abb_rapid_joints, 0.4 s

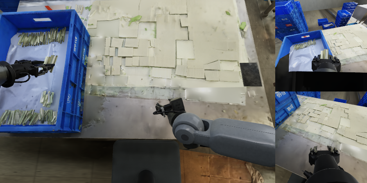R joints 29 45 -86 117 126 -14 52, 477 -84 66, 47 17 -87, 34 -94 0, 60. L joints -82 -25 122 -90 -103 42 5, 591 410 269, 59 -16 -79, -26 -97 1, 48. Camera 300 2 848, 28 5 -96, 2 -100 -5
T_ROB_R: MoveAbsJ [29.4,44.6,-86.5,117.2,125.6,-14.0,52.2], vmax, fine, tool0;
T_ROB_R: g_MoveTo 60.2;
T_ROB_L: MoveAbsJ [-82.1,-24.6,122.0,-90.5,-103.1,41.6,4.6], vmax, fine, tool0;
T_ROB_L: g_MoveTo 48.1;

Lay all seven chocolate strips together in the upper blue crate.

T_ROB_R: g_MoveTo 60.5;
T_ROB_L: MoveAbsJ [-77.5,-29.3,125.9,-86.9,-116.6,37.0,-6.9], vmax, fine, tool0;
T_ROB_L: g_MoveTo 43.7;
